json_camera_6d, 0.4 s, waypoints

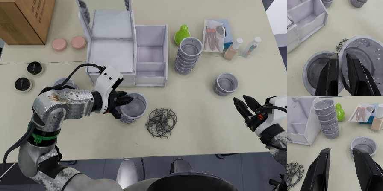R 275 10 553, -33 -69 64, 94 -20 27, 29. L -41 5 558, 69 -8 72, 63 57 -53, 10. Camera 694, 0 -37 -93
{"right": {"position": [0.275, 0.010, 0.553], "rotation": [0.063, -0.694, -0.717, 0.942, -0.196, 0.273], "gripper": 0.029}, "left": {"position": [-0.041, 0.005, 0.558], "rotation": [0.365, -0.818, -0.444, 0.627, 0.569, -0.532], "gripper": 0.010}}

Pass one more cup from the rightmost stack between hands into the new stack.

{"right": {"position": [0.359, 0.022, 0.552], "rotation": [0.078, -0.713, -0.696, 0.958, -0.141, 0.252], "gripper": 0.030}, "left": {"position": [-0.052, 0.011, 0.554], "rotation": [0.376, -0.820, -0.432, 0.614, 0.570, -0.546], "gripper": 0.000}}
